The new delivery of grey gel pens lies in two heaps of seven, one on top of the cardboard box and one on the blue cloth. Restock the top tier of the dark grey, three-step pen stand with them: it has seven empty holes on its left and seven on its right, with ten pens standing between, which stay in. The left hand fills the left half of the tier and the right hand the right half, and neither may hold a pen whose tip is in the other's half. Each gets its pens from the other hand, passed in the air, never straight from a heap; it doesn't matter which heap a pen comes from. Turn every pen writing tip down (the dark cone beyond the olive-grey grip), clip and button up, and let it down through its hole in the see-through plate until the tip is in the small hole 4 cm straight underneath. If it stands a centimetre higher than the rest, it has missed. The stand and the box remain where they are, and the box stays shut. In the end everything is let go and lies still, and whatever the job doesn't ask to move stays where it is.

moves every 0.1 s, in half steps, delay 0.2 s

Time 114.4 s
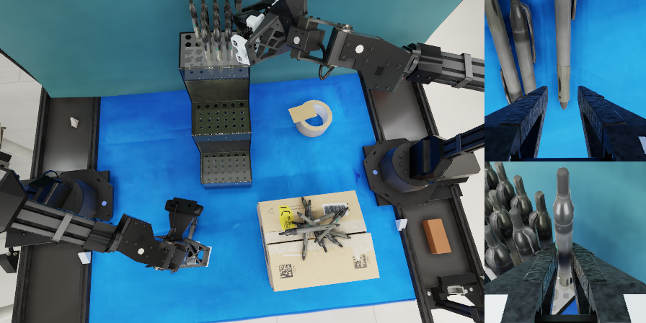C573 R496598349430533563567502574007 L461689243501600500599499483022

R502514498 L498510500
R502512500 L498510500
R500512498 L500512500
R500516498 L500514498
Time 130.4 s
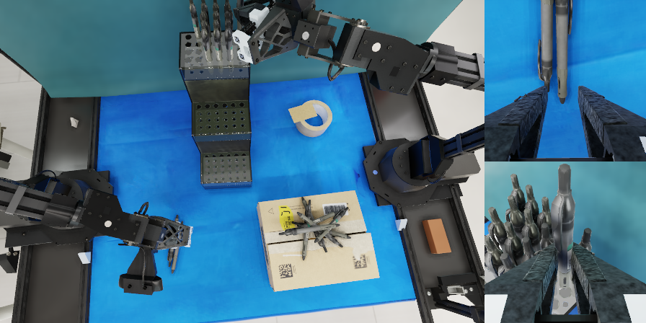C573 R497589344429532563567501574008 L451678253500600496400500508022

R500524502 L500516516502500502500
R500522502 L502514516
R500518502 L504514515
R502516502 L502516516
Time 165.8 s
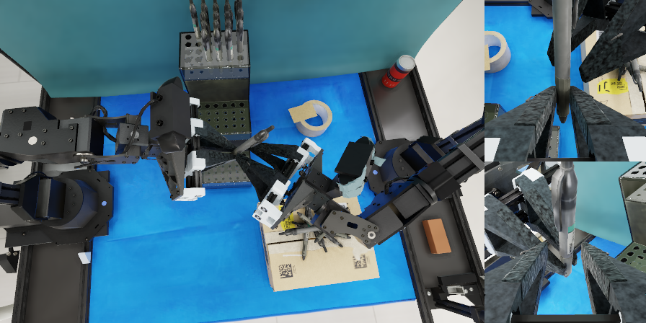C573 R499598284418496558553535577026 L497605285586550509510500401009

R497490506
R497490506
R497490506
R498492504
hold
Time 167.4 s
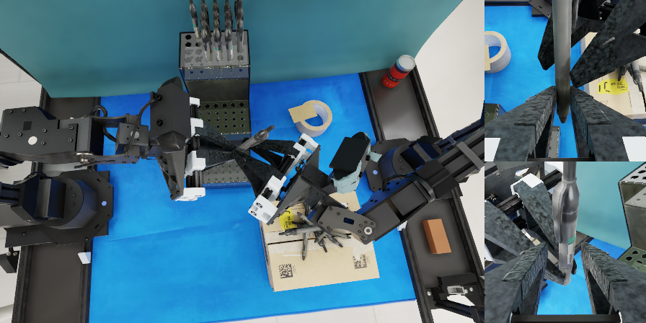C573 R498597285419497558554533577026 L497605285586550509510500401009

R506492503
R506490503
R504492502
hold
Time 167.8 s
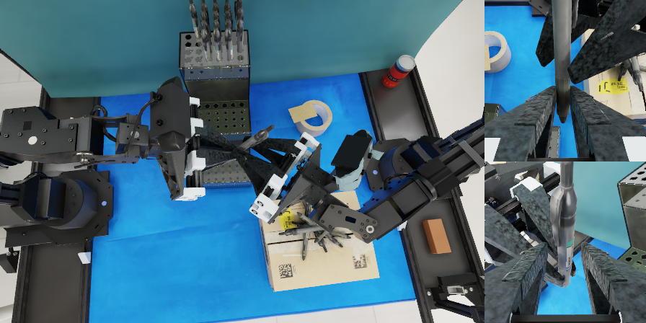C573 R499597285419497558554534577026 L497605285586550509510500401009

hold
hold
R500498498500500500474
R500498500500500498474
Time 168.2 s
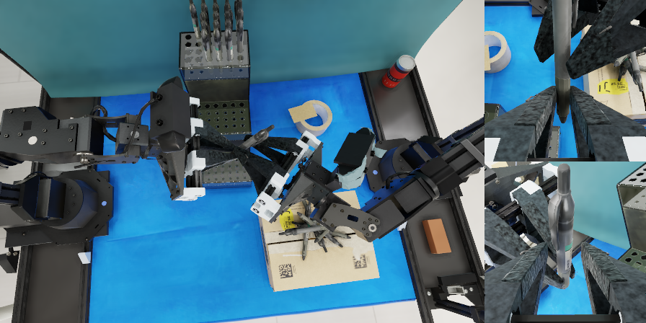C573 R499596286419497558554535577026 L497605285586550509510500401009

R500502498500500498487
R500500498500500500493
R500502500500500500493
R500502500500500500493
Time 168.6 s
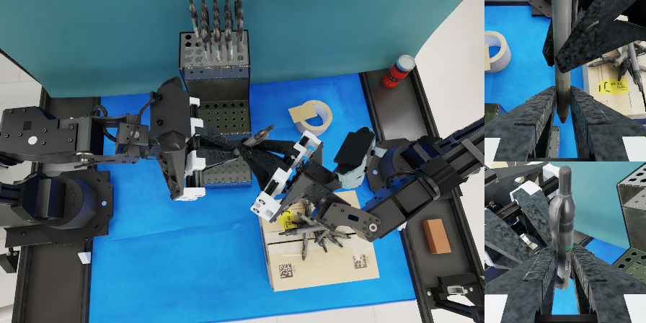C573 R499596286419497558554534577008 L497605285586550509510500401009

hold
hold
L500502498500500502515
L500500498500500500515
L502500498500500500511
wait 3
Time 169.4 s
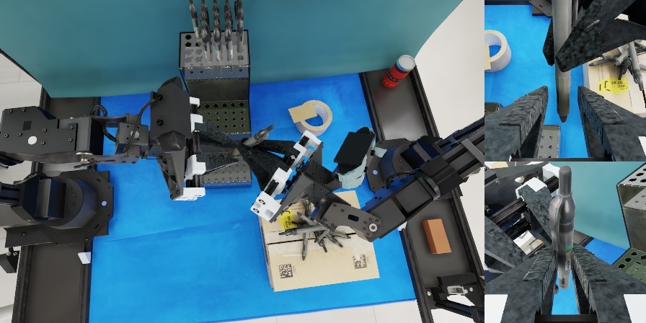C573 R499596286419497558554534577008 L497605285586551509510500401022

hold
L488492497
L474484497
R500500514501502494493 L457478493
R500500530501506488493 L447478490500496502500
R499496556500510480493 L453494486500490502500
R499494578499514474493 L468510484502488504500
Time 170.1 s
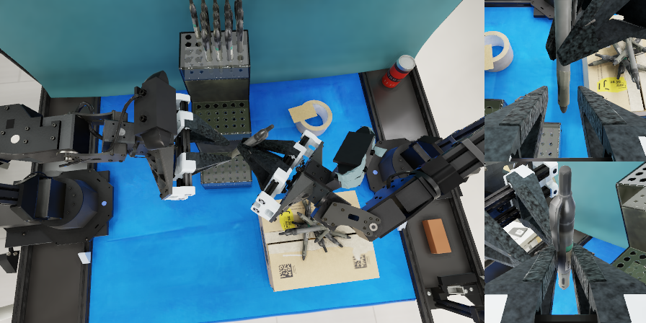C573 R499596286419499558555533577008 L493601284586550510511500401022

R499488562498510484493 L481518488504492504500
R501486563498508484493 L483514492504492502500
R502484567497508477493 L482512496502490500500
R503482561496506481493 L484510496502492500500
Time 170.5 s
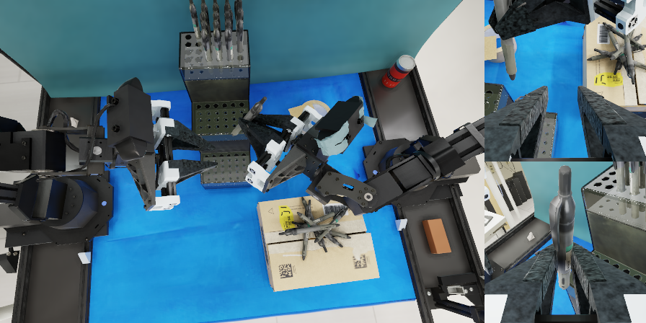C573 R499597298424509564564523573008 L488600282586549515518499402022

R506480567496506481493 L487510492504494498500
R508478569497502477493 L487506494504492496500
R507478563496502481493 L489508493504492498500
R510470566496500483493 L489508493504492496505
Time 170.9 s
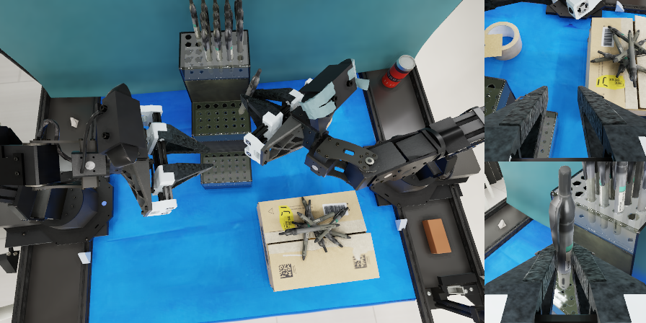C573 R500596307427519566569513571008 L487600281586548519523498403022

R512464566496496483493 L487504494503494494505
R513464560495496487493 L489506495504496496500
R503470557495496491493 L491502495503494494500
R496476550497494494493 L491500493503494494500
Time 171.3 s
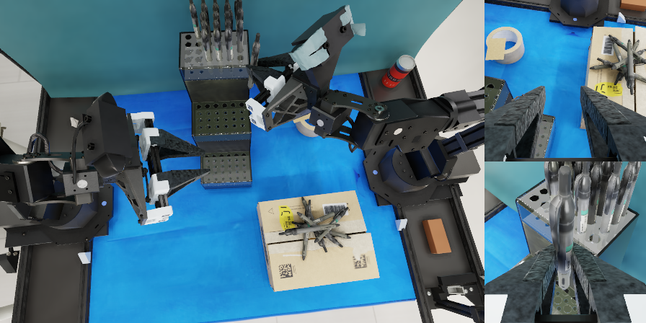C573 R503592320431530566570502572008 L485598279587543523527496404026

R493478541496494498493 L491504493504496496500
R486484531 L491504495504496496500
R481490524 L492506497504496496500
R476498519 L492506497502498496500
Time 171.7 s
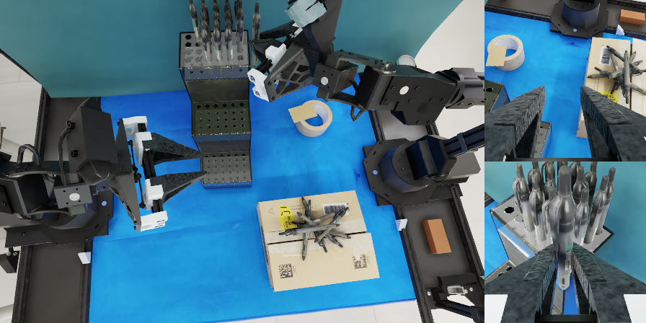C573 R503589329432535564568498573008 L484596278589538526530494405026

R476502517 L492508499
R476504513 L494508499504498500500
R477504511 L496508498504498500500
R479502512 L496510498504498500500
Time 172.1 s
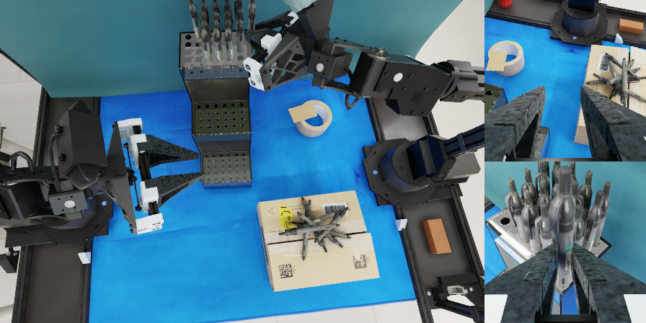C573 R501589332431535564568500574008 L484595277590534527531493405026

R478506514 L494510499502498500500
R482502512 L494510501
R485500506 L496512502
R488498501 L496512504
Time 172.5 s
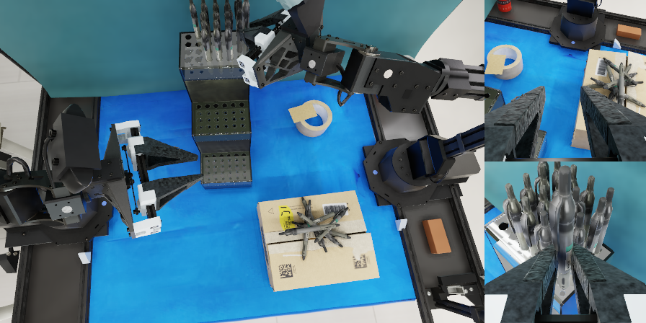C573 R499590334431535564568500574008 L483594276590532528532492405026

R490498503 L496516504
R490498501 L498514504
R488498501 L498512504
R492500501 L498506502
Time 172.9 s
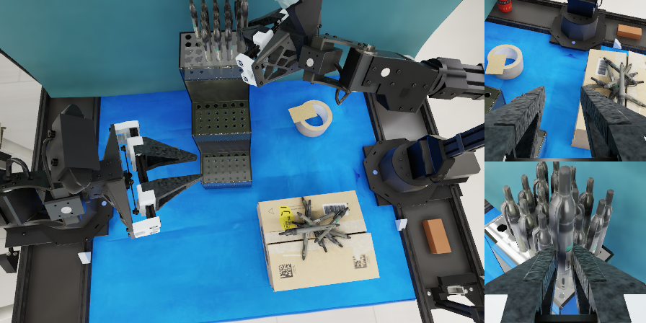C573 R499590335431535564568500574008 L483594276590533528532493406026

R494500499 L498504502
hold
hold
hold
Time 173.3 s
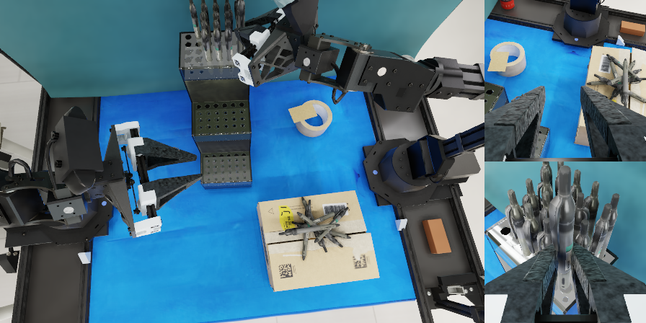C573 R497590335430534563567500574008 L483595276590533529532494406026

hold
R502500504
R497502506
R500508504
R500514502
R500514500
R500522500
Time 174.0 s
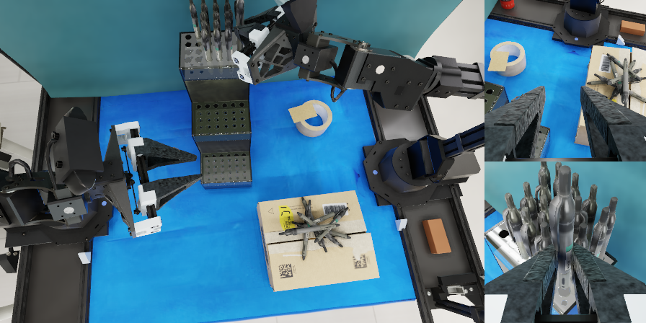C573 R497590336430534563567500574008 L483595276590533529532494406026

R502526500
R502524500
R504518502
R504512500
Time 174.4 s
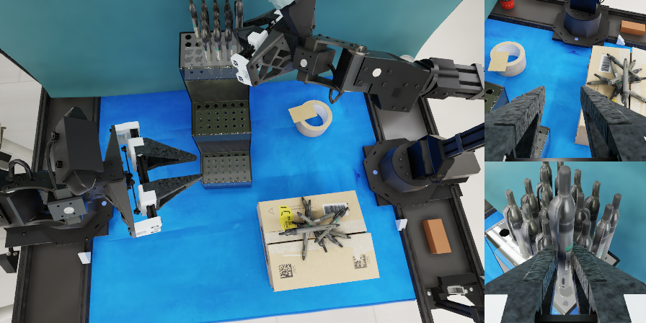C573 R497592336430533563567501574008 L483595276590533529532494406026

R504512500
R504512500
R502514500
R502508500
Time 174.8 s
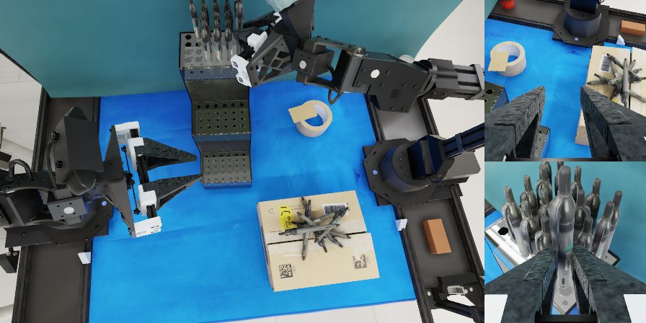C573 R497592336430534563567500574008 L483595276590533529532494406026

R502504500
hold
hold
hold
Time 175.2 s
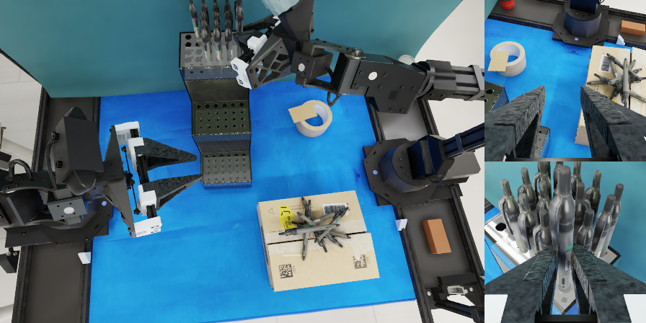C573 R497594336431534563567500574008 L483595276590533529532494406026

hold
hold
hold
hold
hold
R502496500
R502496500
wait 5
R500502498
R500504498
R500510500
R500514500
R500516500
R500518500
